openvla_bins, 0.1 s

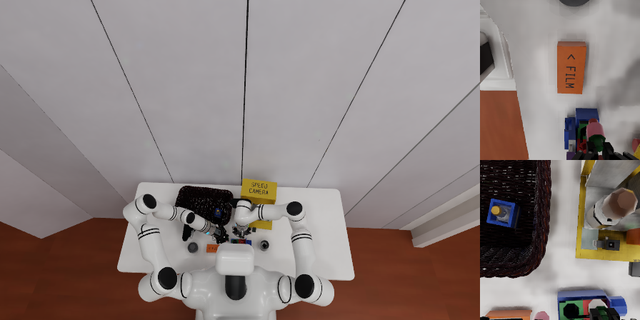R 8 371 1328, -1 52 85, 100 4 -1, 12. L -69 386 1322, 48 48 73, 4 -85 53, 12. Camera 1435, 1 -52 -85

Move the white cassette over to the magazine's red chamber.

131 126 129 128 129 129 0 135 130 130 128 129 129 0
